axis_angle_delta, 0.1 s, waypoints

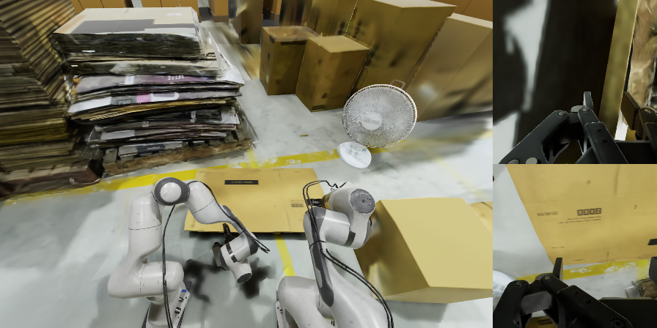R 348 -364 398, 48 -2 -88, 1 100 -1, 87. L 339 85 61, 81 40 -42, 37 19 91, 35. Camera -121 -48 1152, 67 4 -75, 9 -100 3

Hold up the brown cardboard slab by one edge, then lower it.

left position: 0.4 -0.1 0.4; rotation: 0.24 -0.46 -0.85 1.5; gripper: 0.0
